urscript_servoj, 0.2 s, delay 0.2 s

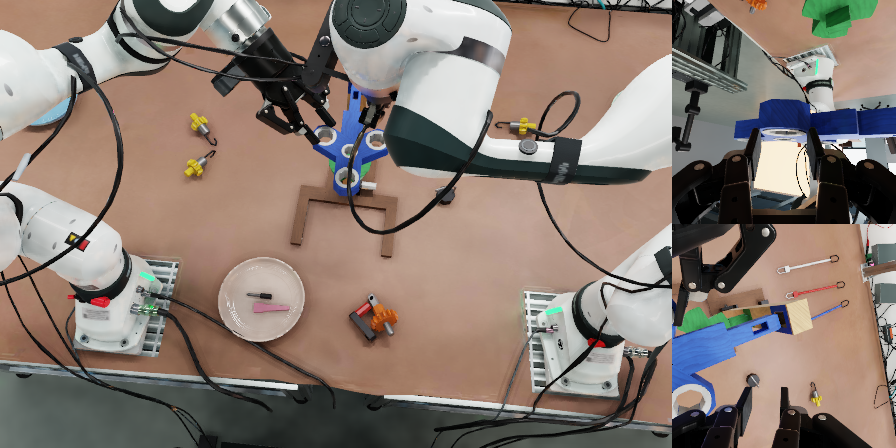R joints 51 -4 28 -95 -26 90 9, 227 -30 500, 44 -12 -89, 83 -32 46, 28. L joints -20 -29 -19 -135 -64 101 -80, 178 73 459, -44 -66 -61, 85 -53 -3, 42. Camera -283 21 1153, 39 2 -92, 8 -100 1
servoj([0.8823, -0.0679, 0.4835, -1.6540, -0.4528, 1.5629, 0.1507]) # right
rq_move(175) # right
servoj([-0.3471, -0.5103, -0.3293, -2.3476, -1.1120, 1.7569, -1.3980]) # left
rq_move(135) # left

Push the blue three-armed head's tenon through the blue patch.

rq_move(177) # right
servoj([-0.3490, -0.4715, -0.3282, -2.3199, -1.0789, 1.7501, -1.3981]) # left
rq_move(251) # left
